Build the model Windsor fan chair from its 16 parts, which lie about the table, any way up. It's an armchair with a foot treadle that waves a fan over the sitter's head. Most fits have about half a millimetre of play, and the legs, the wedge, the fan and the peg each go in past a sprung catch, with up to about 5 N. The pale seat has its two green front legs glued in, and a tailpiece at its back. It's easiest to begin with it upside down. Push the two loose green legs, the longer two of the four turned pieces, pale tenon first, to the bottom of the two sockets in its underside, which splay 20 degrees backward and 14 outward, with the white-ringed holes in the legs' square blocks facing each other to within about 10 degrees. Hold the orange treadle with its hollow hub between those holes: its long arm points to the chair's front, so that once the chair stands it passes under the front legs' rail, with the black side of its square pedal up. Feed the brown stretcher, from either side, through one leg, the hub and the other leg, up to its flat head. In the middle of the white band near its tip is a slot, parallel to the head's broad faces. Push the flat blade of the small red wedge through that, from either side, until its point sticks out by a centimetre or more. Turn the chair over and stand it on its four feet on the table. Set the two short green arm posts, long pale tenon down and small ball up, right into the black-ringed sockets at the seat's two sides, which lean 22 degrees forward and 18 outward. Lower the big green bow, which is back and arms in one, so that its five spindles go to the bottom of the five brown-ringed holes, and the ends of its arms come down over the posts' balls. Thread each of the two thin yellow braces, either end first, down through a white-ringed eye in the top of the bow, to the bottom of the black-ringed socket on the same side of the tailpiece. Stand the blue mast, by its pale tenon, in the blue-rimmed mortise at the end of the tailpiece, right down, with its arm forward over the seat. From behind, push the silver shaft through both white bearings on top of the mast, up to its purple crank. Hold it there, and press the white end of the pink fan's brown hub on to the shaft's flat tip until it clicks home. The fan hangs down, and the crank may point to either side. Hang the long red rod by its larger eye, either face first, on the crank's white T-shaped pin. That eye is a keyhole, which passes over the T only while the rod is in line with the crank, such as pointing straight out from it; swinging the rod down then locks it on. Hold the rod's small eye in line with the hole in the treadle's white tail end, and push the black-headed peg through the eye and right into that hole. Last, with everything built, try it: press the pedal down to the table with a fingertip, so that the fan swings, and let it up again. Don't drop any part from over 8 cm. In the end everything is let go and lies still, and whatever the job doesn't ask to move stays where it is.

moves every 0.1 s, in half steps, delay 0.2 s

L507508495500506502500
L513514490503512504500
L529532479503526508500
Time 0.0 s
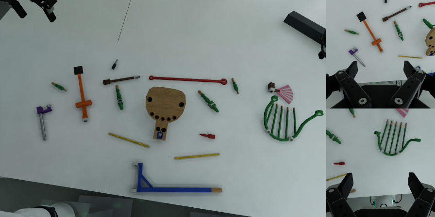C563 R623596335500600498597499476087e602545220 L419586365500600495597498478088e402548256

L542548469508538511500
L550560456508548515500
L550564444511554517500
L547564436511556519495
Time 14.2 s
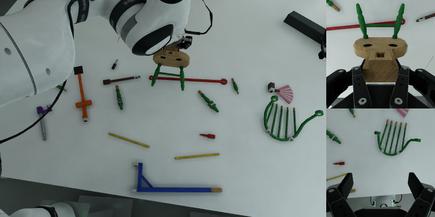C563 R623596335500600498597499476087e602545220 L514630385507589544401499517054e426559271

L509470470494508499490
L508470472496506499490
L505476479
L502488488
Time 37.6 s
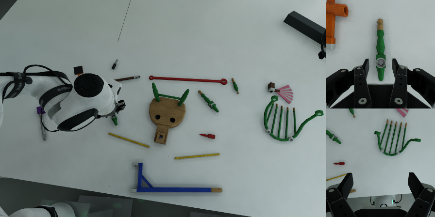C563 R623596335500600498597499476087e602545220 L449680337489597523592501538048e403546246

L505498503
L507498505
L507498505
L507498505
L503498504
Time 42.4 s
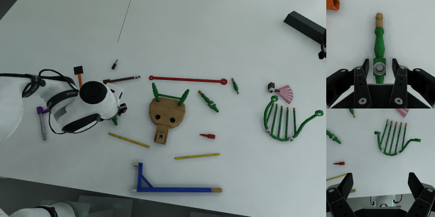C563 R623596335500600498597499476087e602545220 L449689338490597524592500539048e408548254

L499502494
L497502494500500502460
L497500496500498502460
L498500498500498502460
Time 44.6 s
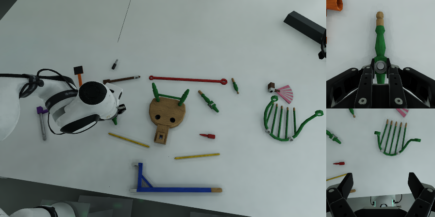C563 R623596335500600498597499476087e602545220 L449687337490596524592500540023e407547252

L554434546486492462490
L561440551483490458490
L571446552481488456490
L575448551479486457490
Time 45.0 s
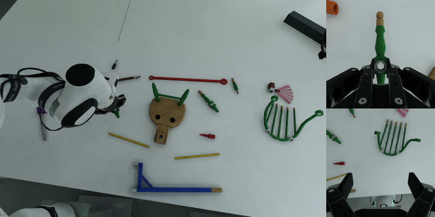C563 R623596335500600498597499476087e602545220 L454677342503598519589489545023e404546248

L580450546479484457490
L582454544477482457490
L583460536475482459490
L582466530475482459490
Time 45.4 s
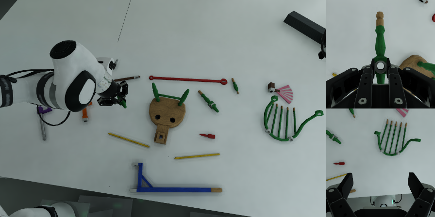C563 R623596335500600498597499476087e602545220 L463667346524597510580474555023e404546248

L576474518475482457490
L571478511477482457490
L561484500477486455490
L556486493477486455490
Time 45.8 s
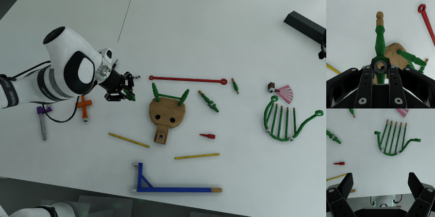C563 R623596335500600498597499476087e602545220 L474660347543590501567467566023e405547250

L547490491478490453490
L543494489478490453490
L534498486480492452490
L528504483480492452490
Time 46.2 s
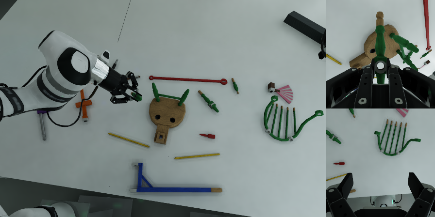C563 R623596335500600498597499476087e602545220 L482655343563577493554462575023e405547251

L523506478480492452490
L519508477480492451490
L517510477480494451490
L515510479480494451490
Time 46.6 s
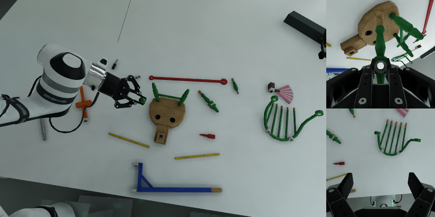C563 R623596335500600498597499476087e602545220 L486653338578561487544461581023e405547253

L513512482480494451490
L511514482480494452490
L511520482481494454490
L508522487483494458490
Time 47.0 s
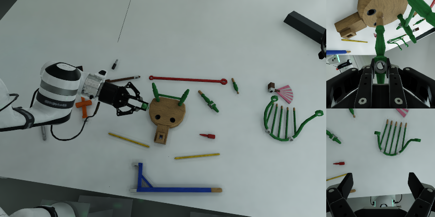C563 R623596335500600498597499476087e602545220 L489652330591535480534462586023e407549258

L506524497489492467490
L506530509492490477490
L507532517497490482490
L507532519498490486490
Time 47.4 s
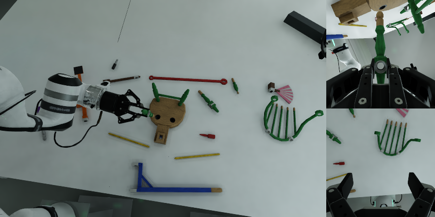C563 R623596335500600498597499476087e602545220 L491652324596515475528466590023e410552265

L505532521500490488490
L506534525501490492490
L507536529503490493490
L507534531503490495490
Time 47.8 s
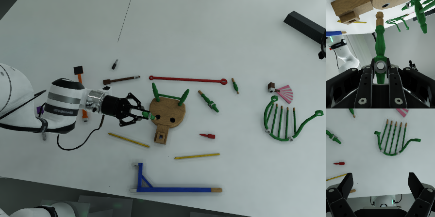C563 R623596335500600498597499476087e602545220 L491654323597508475526467591023e413554269

L507528533503492495490
L507524533503492495490
L507520533503492495490
L505520534503492495490
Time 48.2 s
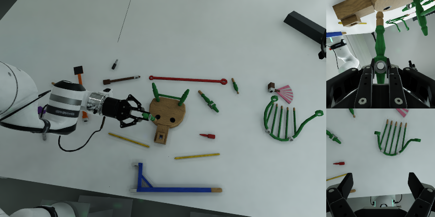C563 R623596335500600498597499476087e602545220 L492656323597507475526468591023e414555270

L505520532504490497490
L505520532504490497490
L504520526504492497490
L505518517
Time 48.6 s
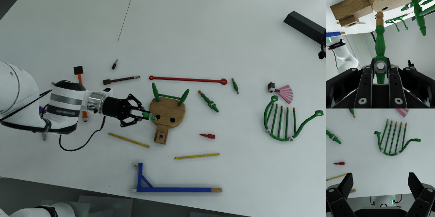C563 R623596335500600498597499476087e602545220 L492656324597506477524467591023e414555271

L504512510
L503504504
hold
L500492498
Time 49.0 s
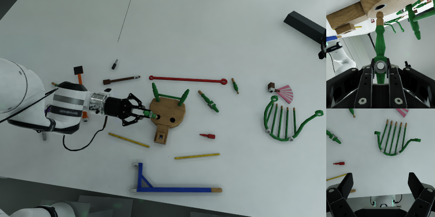C563 R623596335500600498597499476087e602545220 L492659327598506480521466591023e415557274

L500494498
L499494496
L499494496
L500496498
L502498498
L504504499
L506510501
L507512503
L507516503
L505516503502500502490
L505518503
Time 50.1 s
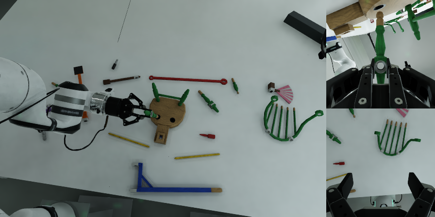C563 R623596335500600498597499476087e602545220 L493659327598506480521465591023e416558274

L505518503
L505518503
L503518504
L503518504
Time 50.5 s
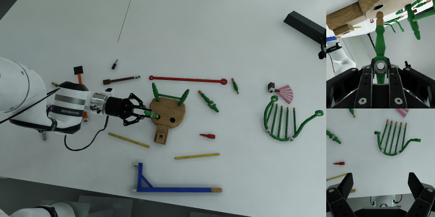C563 R623596335500600498597499476087e602545220 L493659327598506480521465591023e416558275

L503516504
L503512504
L505506503
L502502502
hold
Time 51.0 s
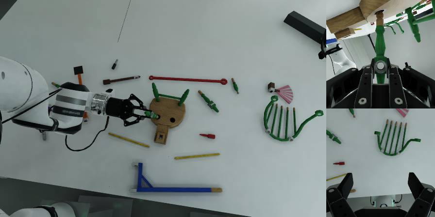C563 R623596335500600498597499476087e602545220 L493661327598506480521465591023e416558276

hold
L500498500
L502500500
L502504500
L504508501
L505514503
L505516505
L505518505
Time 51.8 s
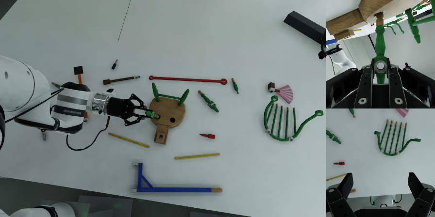C563 R623596335500600498597499476087e602545220 L494662328598506480521465591023e417559276

L505518505
L505518507
L505518505
L505518507
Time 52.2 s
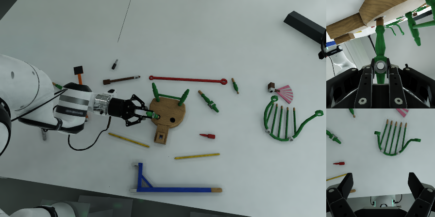C563 R623596335500600498597499476087e602545220 L494664328598507480521465591023e418560277

L505520507
L505524507
L507524509
L507524507
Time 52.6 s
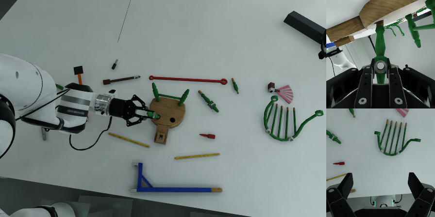C563 R623596335500600498597499476087e602545220 L495666329598507480521465591023e419561279

L507524507
L505526507
L507530507
L507534509
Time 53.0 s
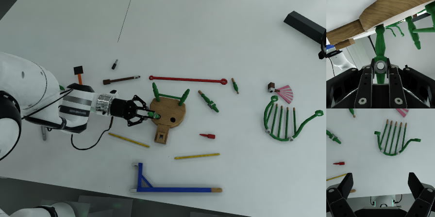C563 R623596335500600498597499476087e602545220 L496667329598506480521465591023e420562280

L507538509
L507540509
L507542509
L506540509
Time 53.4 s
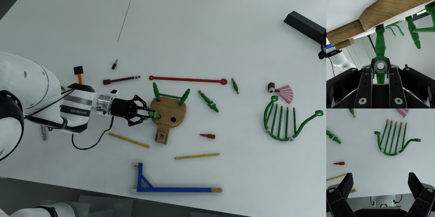C563 R623596335500600498597499476087e602545220 L496667330598505479521464591023e420563281

L505540507
L505540507
L505540507
L505540507
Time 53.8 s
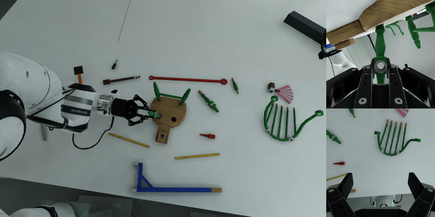C563 R623596335500600498597499476087e602545220 L496667330598504479521464591023e420563281

L505540507
L505540507
L505540507
L503520504500500502490
L500500500
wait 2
L500502500500500500514
L500502500500500500512
L500502500500500500512
hold
L496498501
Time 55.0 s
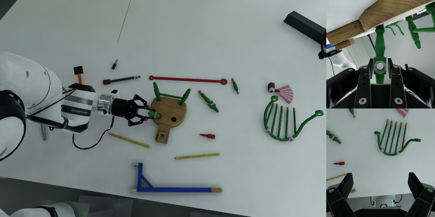C563 R623596335500600498597499476087e602545220 L497667330598505479521464591033e420563281

L494498503
L494498501
L496498499
L499498496
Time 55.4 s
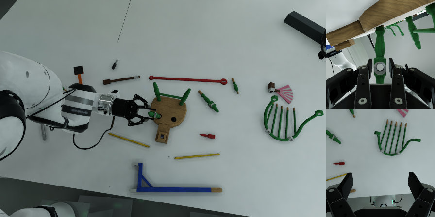C563 R623596335500600498597499476087e602545220 L497667330598505479521464591035e420563281

L499498496
L501498496
L499498496
L499498496
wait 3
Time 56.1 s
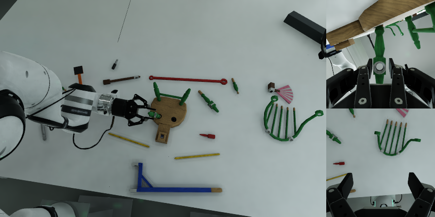C563 R623596335500600498597499476087e602545220 L497667330598504479521464591035e420563281

hold
R490514502504496501495 L492500499
R481528505507492505495 L488500500
R463552508513486508484 L476500504
R447572508518480511488 L468500505
R438578502520478513489 L462500504
